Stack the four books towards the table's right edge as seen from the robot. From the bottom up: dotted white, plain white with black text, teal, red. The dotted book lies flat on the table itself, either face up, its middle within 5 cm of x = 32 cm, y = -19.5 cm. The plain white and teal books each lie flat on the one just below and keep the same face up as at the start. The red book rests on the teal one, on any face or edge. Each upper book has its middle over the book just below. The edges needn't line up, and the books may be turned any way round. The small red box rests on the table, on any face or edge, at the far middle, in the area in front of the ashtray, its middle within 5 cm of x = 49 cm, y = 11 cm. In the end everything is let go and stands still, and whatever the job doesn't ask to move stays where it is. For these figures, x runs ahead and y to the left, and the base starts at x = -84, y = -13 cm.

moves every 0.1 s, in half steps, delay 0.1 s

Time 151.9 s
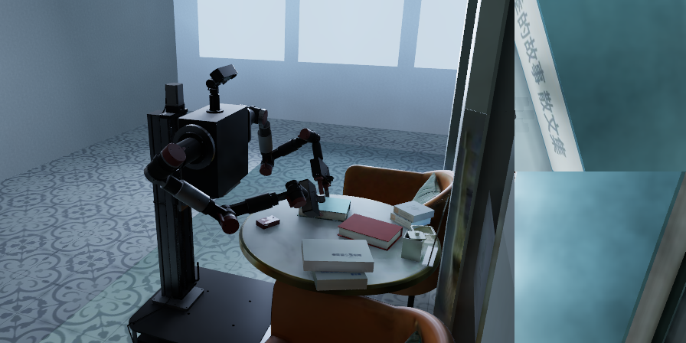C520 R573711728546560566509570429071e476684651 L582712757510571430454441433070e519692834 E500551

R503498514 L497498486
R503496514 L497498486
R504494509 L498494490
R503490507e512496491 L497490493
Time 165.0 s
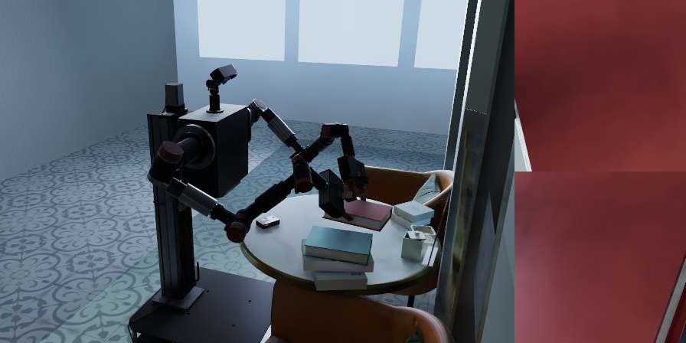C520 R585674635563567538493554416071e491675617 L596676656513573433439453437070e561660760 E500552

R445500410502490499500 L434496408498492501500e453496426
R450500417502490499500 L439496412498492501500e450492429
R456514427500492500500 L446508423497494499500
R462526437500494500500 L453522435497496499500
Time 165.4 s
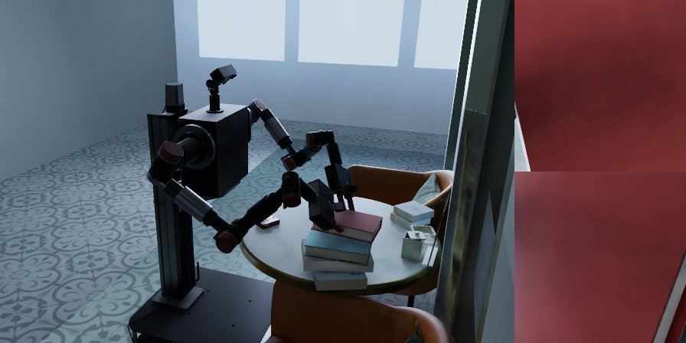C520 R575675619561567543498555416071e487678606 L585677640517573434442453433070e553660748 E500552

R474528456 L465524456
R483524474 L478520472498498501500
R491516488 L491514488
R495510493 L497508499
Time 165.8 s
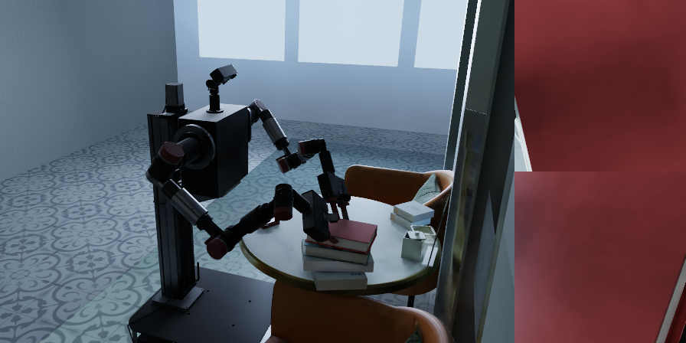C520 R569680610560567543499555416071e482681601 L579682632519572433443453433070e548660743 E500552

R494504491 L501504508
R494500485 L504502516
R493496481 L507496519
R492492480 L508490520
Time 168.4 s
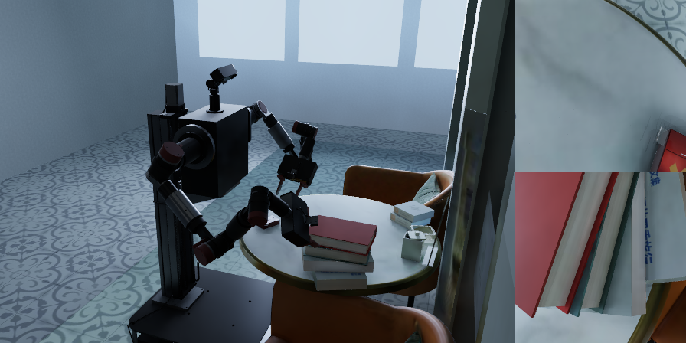C520 R551673591559567545501555417071e476679587 L531685692458571444415490552070e559677787 E500552

R479490480 L444586570499542486500
R483492483 L452578558500536489500
R486492486 L461572548499530492500
R490494491 L475552534500520494500e464532517
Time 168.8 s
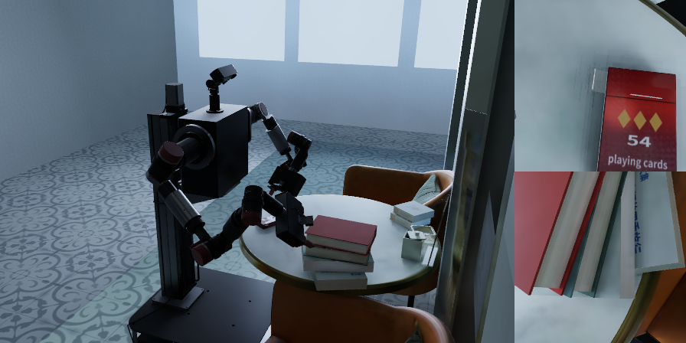C520 R547671587559567545501555417071e475678584 L519702706449575458435498576070e554684796 E500552

R493496494 L483534522500512496500e465528505
R497498497 L490516508
L497504503
hold
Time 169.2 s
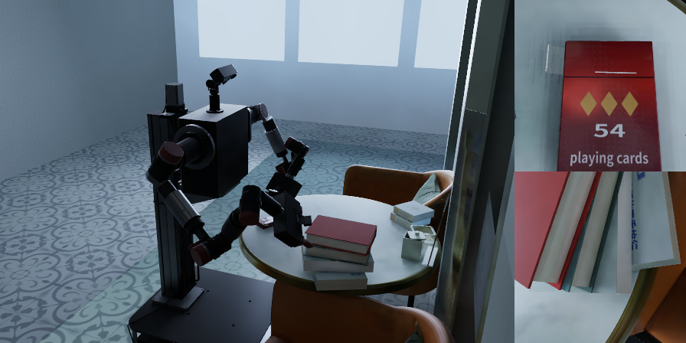C520 R546671586559567545501555417071e475677583 L516709710448577462441500580070e549688798 E500552

hold
L500506500
L500514500
L500524500
L500532500e469522504
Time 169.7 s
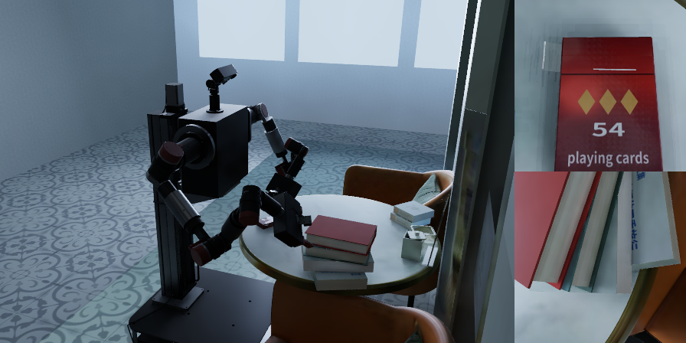C520 R546671586559567545501555417071e475677583 L516711710448577462441500581070e548689798 E500552

L500536500e465524503
L498536501
L500528500
L500518500
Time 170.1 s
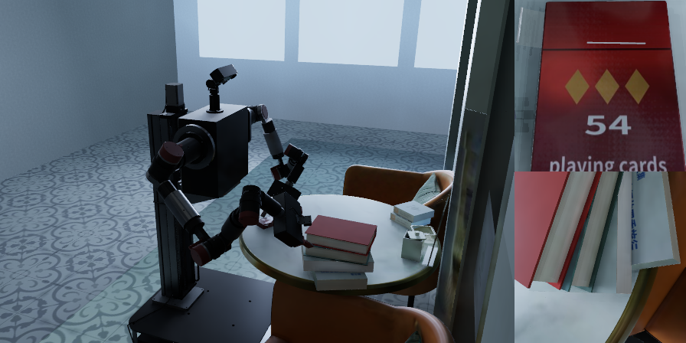C520 R546671586559567545501555417071e475677583 L515718710448577462441500581070e543692800 E500552

L500508500500500500474
L500502500500500500474e488506496
L500500500500500500483e490506496
L500500500500500500491
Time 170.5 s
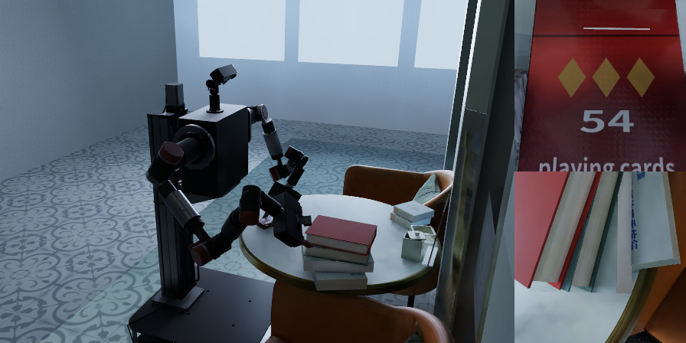C520 R546671586559567545501555417071e475677583 L516720710448577462441500581054e542693800 E500552

L500498500500500500491
L500498500500500500491
L500490500
L500480500
L500466500
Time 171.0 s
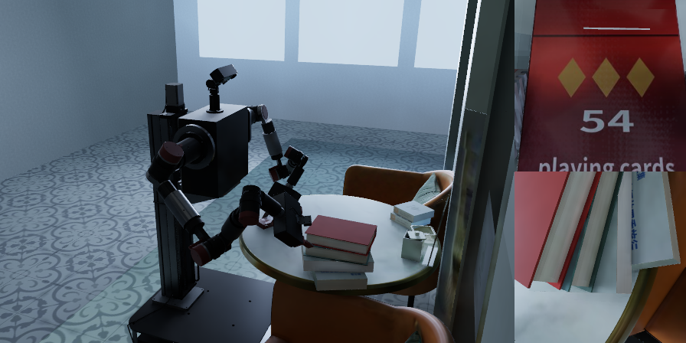C520 R546671586559567545501555417071e475677583 L515720710448577463441500581054e542693800 E500552

L500456500
L502460499
L502470499e501498482
L500486500e495504487
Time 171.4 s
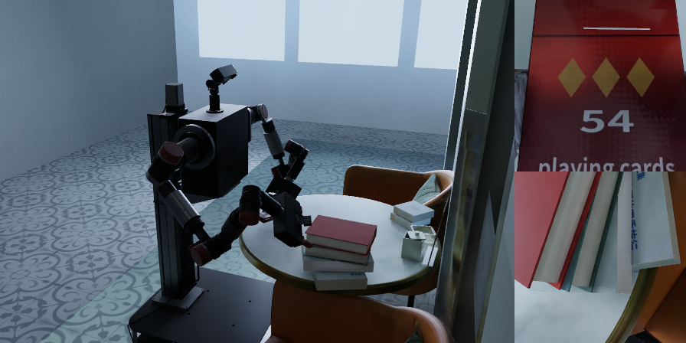C520 R546671586559567545501555417071e475677583 L516712710448577463441500581054e544692797 E500552

L499496498
hold
hold
L510498498500494500490
L520498496500490500490
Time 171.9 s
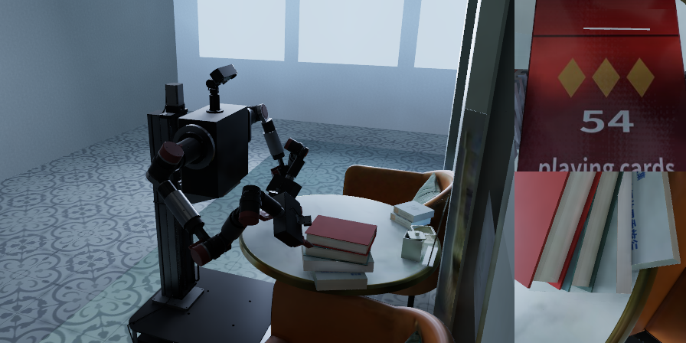C520 R546671586559567545501555417071e475677583 L516711710448577462441500580053e544692796 E500552

L544498491500482500490
L562500488500476500490
L582500484500466500490
L598498480500460500490
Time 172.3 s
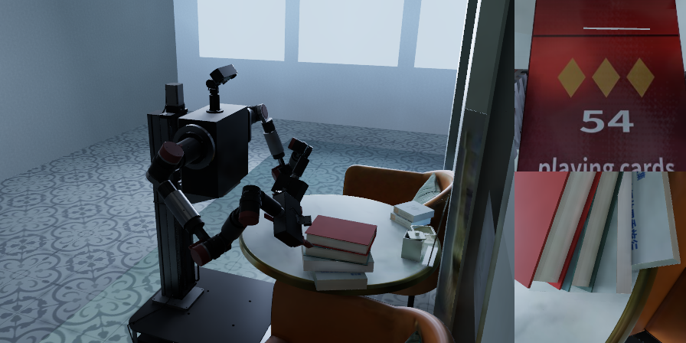C520 R546671586559567545501555417071e475677583 L526710708455577455429500571053e544692798 E500552

L614498478500454500490
L622498477500450500490
L634500474500446500490
L642498473499442498490
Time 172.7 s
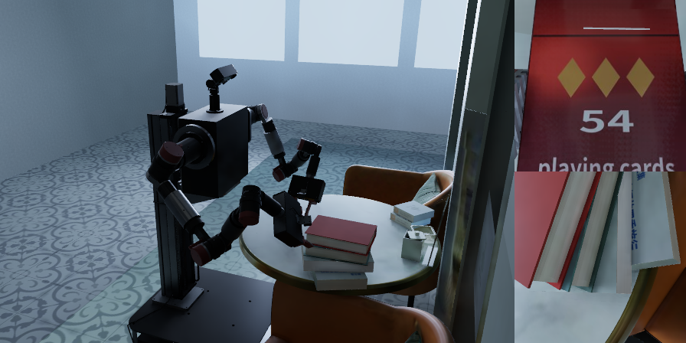C520 R546671586559567545501555417071e475677583 L555711703476577441407499536053e545691799 E500551

L646496472499440498490
L650498470500440500490
L650496470499440498490
L648496471499440498490
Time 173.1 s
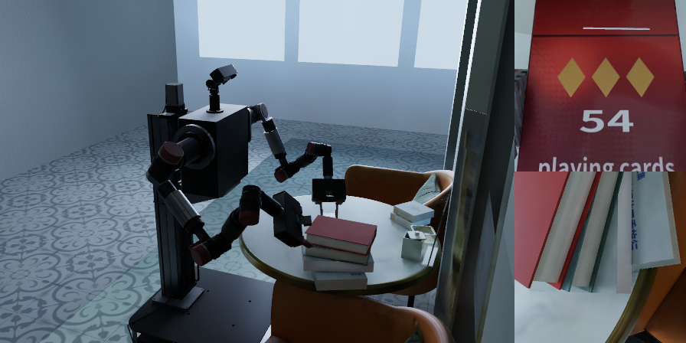C520 R546671586559567545501555417071e475677583 L583712698502577437400500496054e546690794 E500551

L642496471497444499490
L633498473500446500490
L623506474500450500490
L615508476499454498490
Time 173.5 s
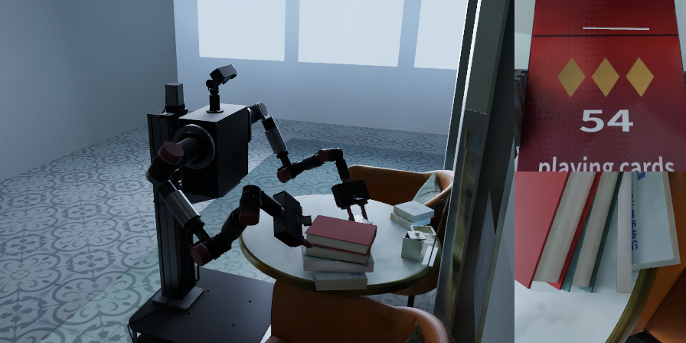C520 R546671586559567545501555417071e475677583 L613712692528577443411500455054e549686781 E500551

L601518479500458500490
L588526482500466500490
L569524485499474498490
L553522487499480498490
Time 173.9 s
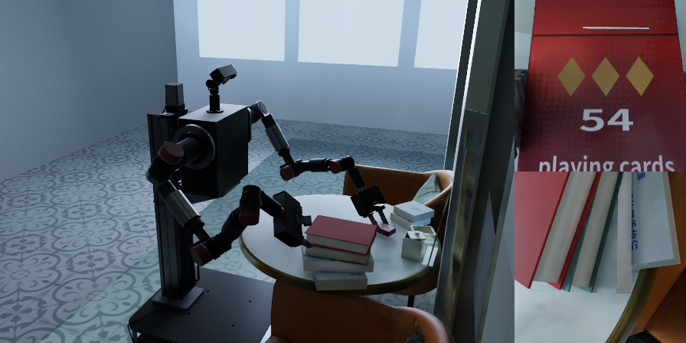C520 R546671586559567545501555417071e475677583 L636718688545577455429500429054e552679769 E500551

L529518493500488500490
L511510496
L503504497500498500517
L502500499500498500517
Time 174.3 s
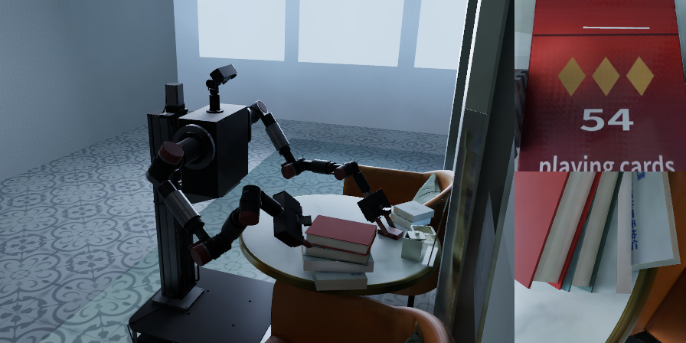C520 R546671586559567545501555417071e475677583 L640720687548577458433501426056e553677766 E500551

L500498500500500500511
hold
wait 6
L500488500
L500476500
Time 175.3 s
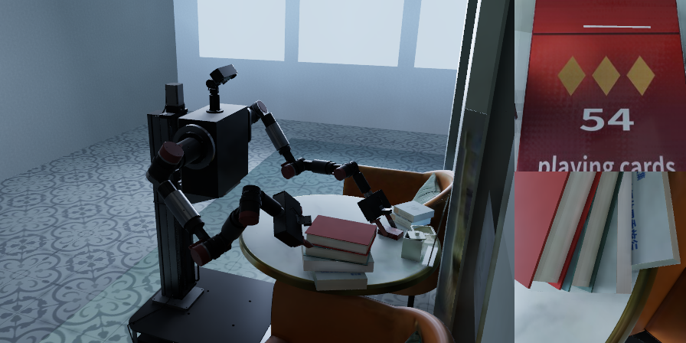C520 R546671586559567545501555417071e475677583 L640720687548577458434501425069e553676766 E500551

L494456507
L487440512
L475436525
L467432537
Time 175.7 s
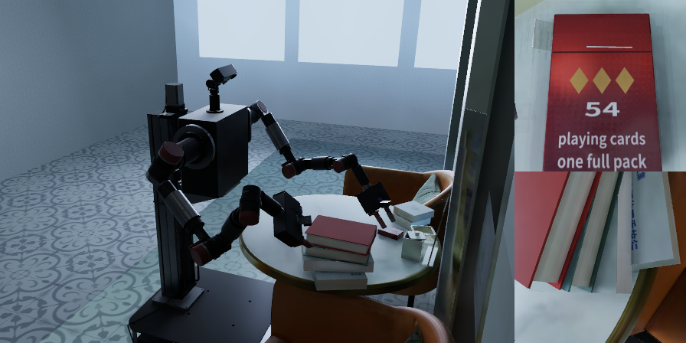C520 R546671586559567545501555417071e475677583 L637707690548577458433501425069e553677767 E500551

L458442545
L452452552
L446476558
L445494561
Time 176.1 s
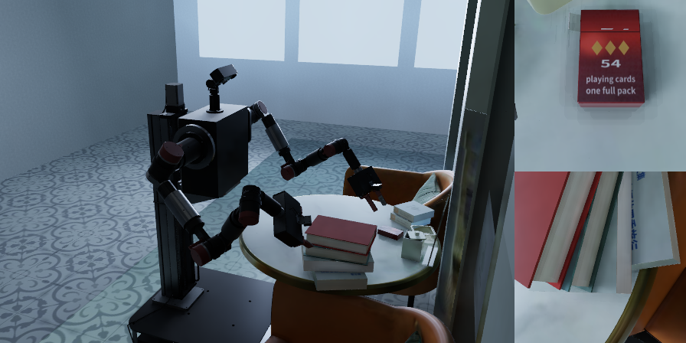C520 R546671586559567545501555417071e475677583 L627697700549576457434500425069e551682773 E500551

L448500558
L449502555
L454502546
L461502542
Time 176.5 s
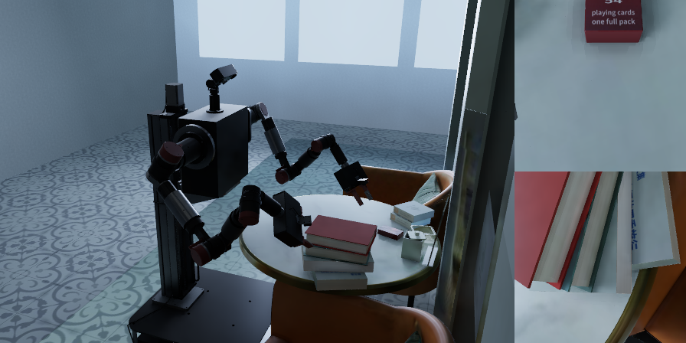C520 R546671586559567545501555417071e475677583 L616697712548577457433500425069e545688780 E500551

L471502531
L482502520
L491502510
hold
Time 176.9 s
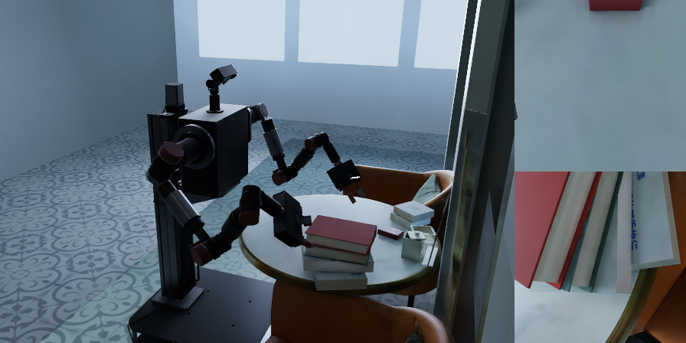C520 R546671586559567545501555417071e475677583 L612697716548577457434500425069e543691783 E500551

hold
hold
hold
hold
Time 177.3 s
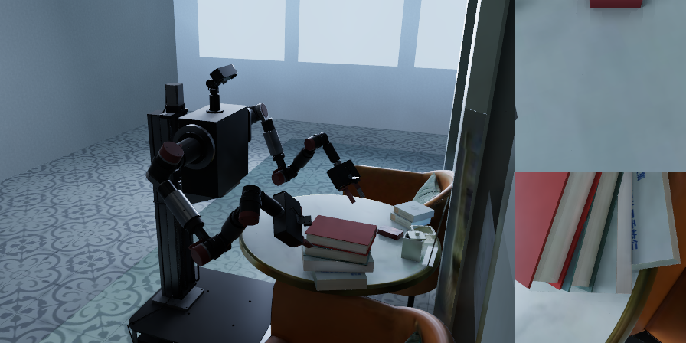C520 R546671586559567545501555417071e475677583 L612698717548577457434500425069e542691783 E500551

hold
hold
hold
hold
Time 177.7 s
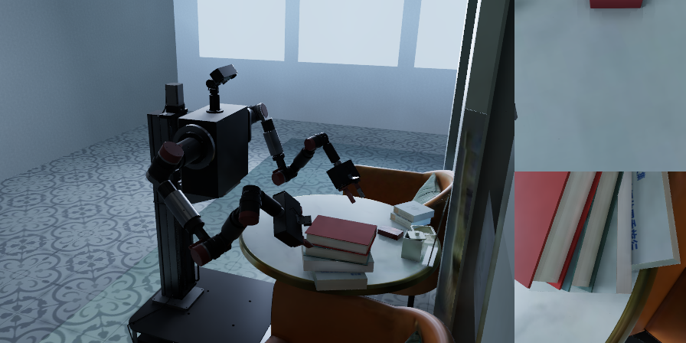C520 R546671586559567545501555417071e475677583 L612698717548577457434500425069e542691783 E500551

hold
hold
hold
hold
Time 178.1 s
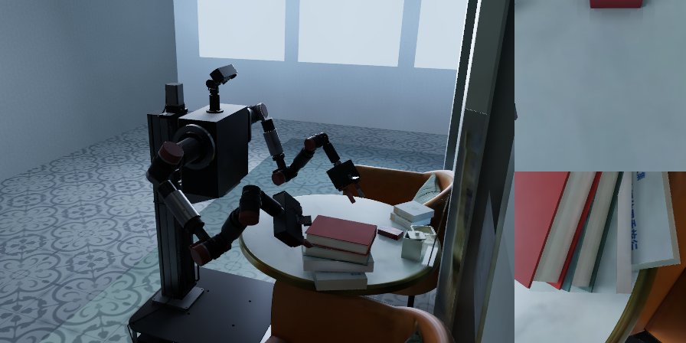C520 R546671586559567545501555417071e475677583 L612698717548577457434500425069e542691783 E500551

done
